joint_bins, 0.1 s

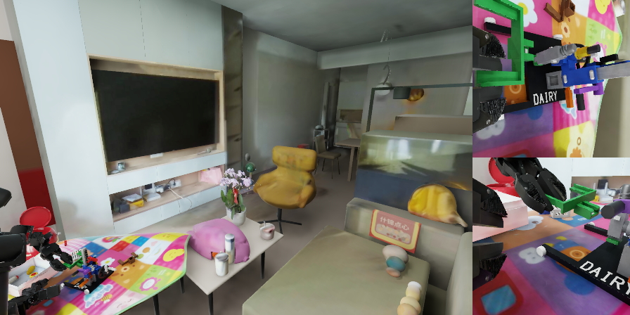R joints 19 -28 59 -116 -82 -18 -17, 220 96 70, 64 62 -45, -28 -36 -89, 19. L joints -9 61 -38 -103 19 0 -45, 354 149 80, 14 -78 -61, -99 -10 -11, 18. Camera -243 -1218 1021, 89 39 -24, 41 -91 0

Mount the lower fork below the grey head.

128 128 128 128 128 128 128 60 131 120 131 137 129 124 124 0
